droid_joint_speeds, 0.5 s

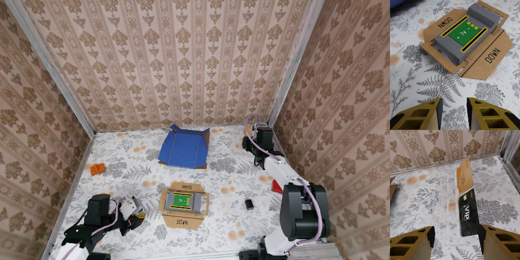R joints -5 92 61 -5 1 8, 462 -347 182, 81 -9 -59, -18 -98 -9, 45. L joints -9 40 21 -32 36 35, 180 178 116, 41 -66 -63, -84 -54 2, 25. Camera -89 -35 896, 67 -4 -74, -7 -100 -1

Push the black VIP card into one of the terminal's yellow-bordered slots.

[-0.28, 0.48, 0.73, -0.59, -0.47, -0.03, 0.52, 0.00, 0.00, 0.00, 0.00, 0.00, 0.00, 0.72]
